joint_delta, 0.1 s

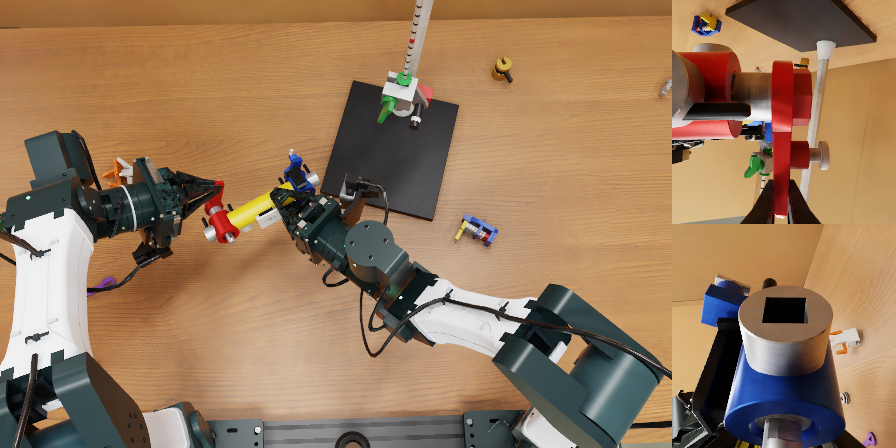R joints 49 101 40 53 0 91, 324 109 183, 66 73 -15, -11 -10 -99, 28. L joints 18 88 64 -52 65 -113, 328 198 222, 38 -83 -41, 87 47 -13, 7. Camera 34 43 928, 32 -1 -95, -3 -100 0

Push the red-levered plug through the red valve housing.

R492502503499520503472 L500530519453527524493
